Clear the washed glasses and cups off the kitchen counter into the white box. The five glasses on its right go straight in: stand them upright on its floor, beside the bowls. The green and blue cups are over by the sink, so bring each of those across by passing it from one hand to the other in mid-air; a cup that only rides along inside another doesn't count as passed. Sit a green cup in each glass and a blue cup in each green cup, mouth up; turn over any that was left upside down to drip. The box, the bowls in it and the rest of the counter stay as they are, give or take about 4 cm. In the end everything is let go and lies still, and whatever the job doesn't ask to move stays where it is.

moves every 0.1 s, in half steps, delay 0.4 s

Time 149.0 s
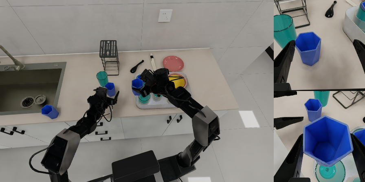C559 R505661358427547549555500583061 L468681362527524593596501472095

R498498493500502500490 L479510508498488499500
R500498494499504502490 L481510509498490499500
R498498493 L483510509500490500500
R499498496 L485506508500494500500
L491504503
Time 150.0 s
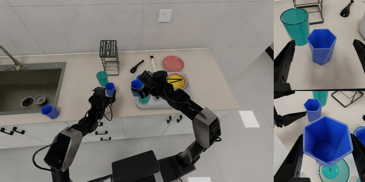C559 R505662357428547552559500581061 L462685365514524596599501486095

L496500501
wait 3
R528506498 L504524516
R553512497 L506548529
R563530500 L506572535
R560546504 L507576538
R546552501 L507558531
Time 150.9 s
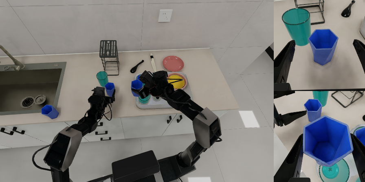C559 R505662356428547551558500582061 L461685365513524596599501486095

R529562502 L506548527
R514572502 L504546526
R510574501495502494490 L504532520
R513588500488504490490 L504528516500500500481
R513604498483504486490 L504528514500500500481
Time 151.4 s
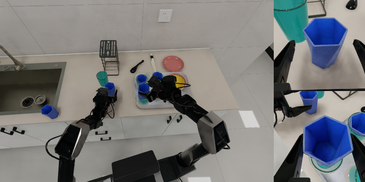C559 R515668355426544551557500582061 L463700373513525596599501487095

R506576500490502493490 L503518511500500500460
R505542506 L501510504500500500460
R503522503500500500528 L499502502500500500460
R505512504498500499528 L500502500500500500460
R505510504498500499524 L505474497500500500460
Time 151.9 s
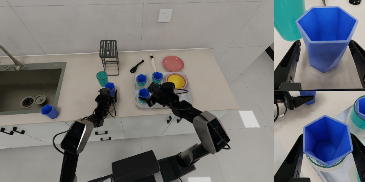C559 R516683355428546551558500582061 L464707377513524596599501487071

R505508506499502498506 L510446495500500500460
R506494502 L529426486502512501490
R506478500 L546420481504522499490
R504468501 L553434477504526499490
R506448500502492501500 L564438467502530499490
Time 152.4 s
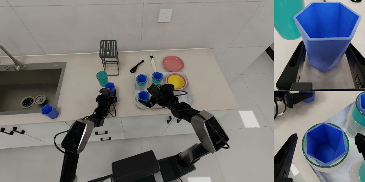C559 R516685355427545552558499582087 L463707377512526596599501487060

R507430496502486501500 L578438457500536500490
R506416500501480502512 L590430452502540501490
R502414499501474502512 L592426451504540499490
R493420502502474501507 L592430453502538499490
R484428504500476500500 L591434450502538499490
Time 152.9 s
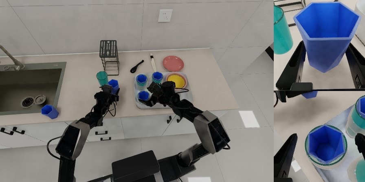C559 R516679354426547548554500584088 L474693372530526592595500469060

R475432501498474499500 L591434450502540499490
R470432501498474499500 L591432450502540499490
R479462506500484500500 L557454471502524499490
R491492510 L524478489502508499490
R499510504 L507498496
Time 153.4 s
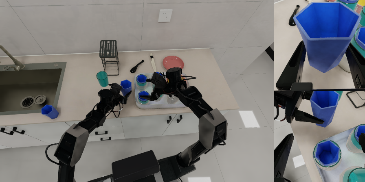C559 R515659351416546529532499595099 L495678361559526577579500439060

R501506502 L505504497
L503500497
L503500497
hold
hold
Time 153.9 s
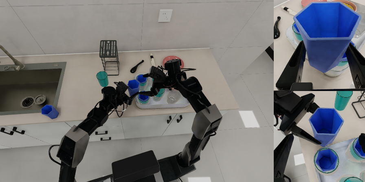C559 R512652351414546522524498597099 L504670356569524568570500429060

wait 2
R477516508
R453530517
R442546518496500499500
R443552514
R460546509498500499483
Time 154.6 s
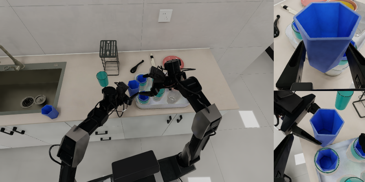C559 R511652352414546522524498597099 L504671356569525568570500429060

R474540504498500499483
R487524500498500499460
R494510498498500499460
R498502499500500500460
R499500504501500498460
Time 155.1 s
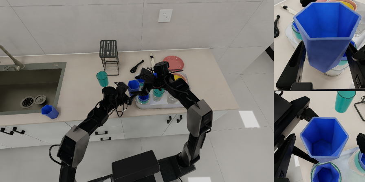C559 R501661356414546522524499597089 L504671356569525568570500429060

R499502504501502498460
R497502503502502501460
R497502503 L502498501502502501536
L502498499501502498536
L502500499500500500530
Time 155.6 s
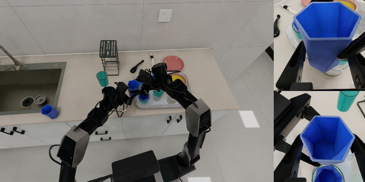C559 R500663356414547521524500597067 L504671356569525568570500429060

L497502503500498500510
L498502501
L497504503
L497502503
L497502503
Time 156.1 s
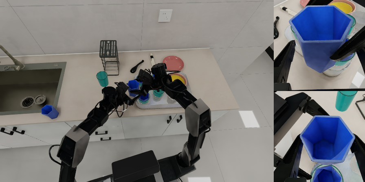C559 R500664356415547522525499597067 L504671356570524567569500428094

L478494483
L461488465
R510492507500504500490 L438486470500492500500
R518486516500508500490 L422490489502482501500
R521484519500508500490 L426502496500480500500
R519488519500516500490 L433514515498480499500
R518492516500522500490 L435522534498480501500
R516494509501522498490 L432524544499478502500
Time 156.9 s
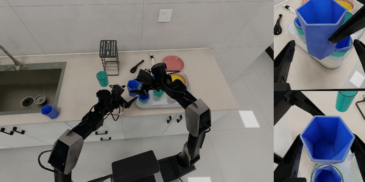C559 R499663356414546522525500597067 L497669351568524570572501430095

R515490505502522499490 L435526547500478500500
R516490503502522501490 L437526548498480499500
R513492500502520501490 L439528548498480501500
R515492500502522501490 L439526550499478502500
R515494498502522501490 L439520550502478501500
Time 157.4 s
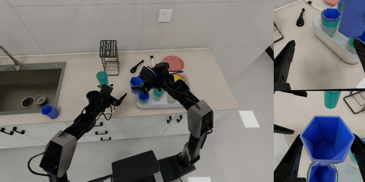C559 R504662361419548535540500591067 L481671356555523580583501444095

R514494496502520501490 L439520550501478498500
R514496496502522501490 L439522550500478500500
R514498496502522501490 L439520550500478500500
R513500491500518500490 L444518546500480500500
R509498492500512500490 L461512530502488501500
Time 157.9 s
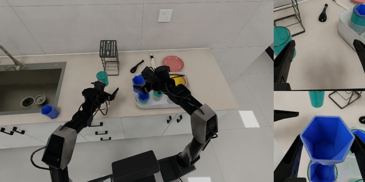C559 R507661362428547551558500582067 L467677368540525588591501459095

R508496494502510501490 L469510526502490501500
R507498496502510501490 L469508526500490500500
R507500496501510498490 L470508524500490500500
R506498495501508498490 L471506520500490500500
R506498495500506500490 L478508516500492500500
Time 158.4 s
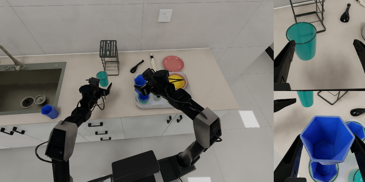C559 R510661362437547562570500571067 L456682377526525593596501473095

R505498497500506500490 L481506513500494500500
R505500497 L482506511500494500500
R503500497500504500490 L481504513
R505500497500506500490 L481504513500494500500
R505498497 L484506512
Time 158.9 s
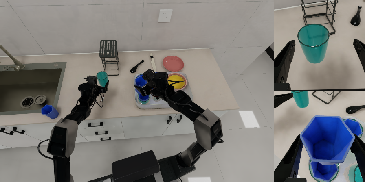C559 R511662361442547566575500566067 L451683382520524595598501479095

R502498499 L489504507
L493502504
L493500502
L496500501
L496500501
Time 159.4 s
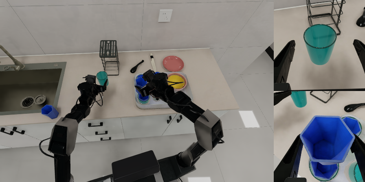C559 R511662361444547568577500564067 L448684384517524596598501483095

hold
hold
hold
hold
hold
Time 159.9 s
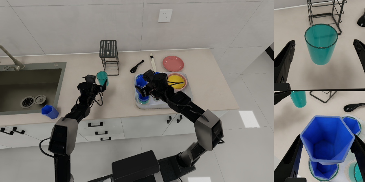C559 R512662361444547568577500563067 L447684384516524596599501483095

R527502506 L502524515
R552504514 L504546528
R575504521 L505570537
R580504525502506501490 L505574539
R571504520 L504556535
R571504520 L504542528
R575504521 L505536525
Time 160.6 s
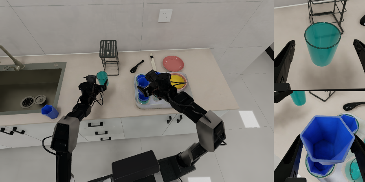C559 R516662361443547567576500565067 L447689387516524596599501483095

R571506522 L502528520
R559528518 L504524516502500499486
R550552513 L502524515502500499486
R541554510 L503520511500500500492
R525562506 L502512507500500500460
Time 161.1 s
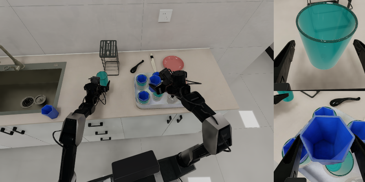C559 R532663366443546568577500564067 L448702395516525595599501484095

R512572502 L501502502500500500460
R507562498 L500498500500500500460
R504548499 L502498501502500501460
R505544504 L502500501502500501460
R505546504 L502482486500500500460
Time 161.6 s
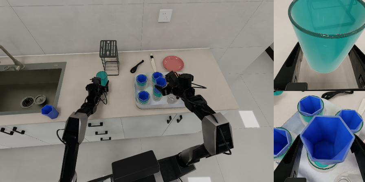C559 R541673368444545569578499563067 L449707397516525596599501484067

R504544501 L501462475
R503526503498500499522 L516444463502508501490
R504514501498500499522 L530436457502514499490
R503508503498500499519 L530450465502512499490
R504508501 L542460465502514501490
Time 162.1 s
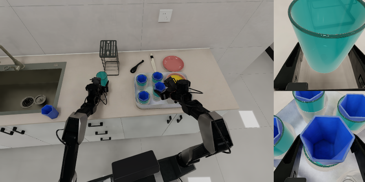C559 R541684368444545569578499563067 L448707396515526595599501484067

R506506502 L554466460500520500490
R505506504 L554472462500520500490
R504486499 L557464465502518501490
R504466493 L562466462502520501490
R506456495 L559472466502520501490
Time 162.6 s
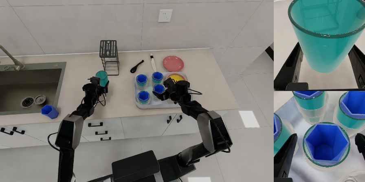C559 R541685368444545569577499563088 L453695388524525594597500476067

R493442489504492501512 L559472464502518501490
R481436481502482501512 L562472462500520500490
R478438483504482501507 L559472464500520500490
R468442482504480501500 L559468464502518499490
R455446476502476501500 L562468462502520499490
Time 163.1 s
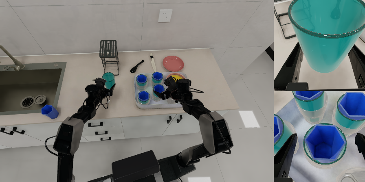C559 R541682367444547568577500564090 L465689380537525589592500461067

R455454478502478501500 L559470464502518501490
R452458479502476501500 L559470464502518501490
R445460475500474500500 L562464462502522499490
R452462479500478500500 L557466465504520499490
R450460478500476500500 L557464465504518499490
